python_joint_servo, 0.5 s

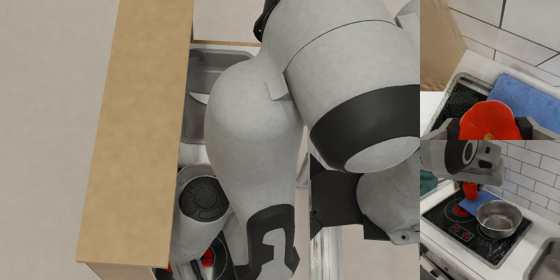R joints 16 32 1 -150 -3 196 40, 419 143 54, 22 10 -97, 43 -90 1, 43. Camera 333 351 1033, 3 -42 -91, -100 -7 0
arm.servo_j([0.279, 0.563, 0.025, -2.615, -0.060, 3.422, 0.702])
arm.gripper.move(0.043)

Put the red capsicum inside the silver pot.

arm.servo_j([0.277, 0.554, 0.026, -2.623, -0.061, 3.419, 0.702])
arm.gripper.move(0.040)
